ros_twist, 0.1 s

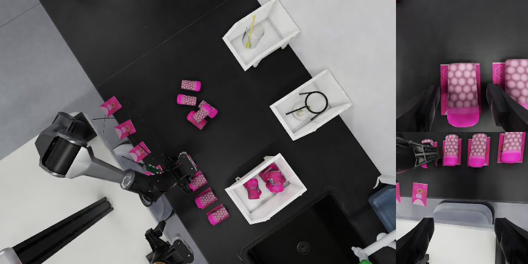R 111 -195 150, 28 26 -92, 4 -97 -26, 70. L 259 -52 23, 42 -2 -91, -4 -100 1, 53. Camera 336 -26 935, 4 6 -100, 82 -57 0

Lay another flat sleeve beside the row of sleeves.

right_twist: {linear: {x: 0.003, y: 0.002, z: 0.005}, angular: {x: 0.00, y: 0.00, z: 0.00}}
right_gripper: {position: 0.072}
left_twist: {linear: {x: 0.003, y: -0.001, z: 0.068}, angular: {x: 0.00, y: 0.00, z: 0.00}}
left_gripper: {position: 0.056}
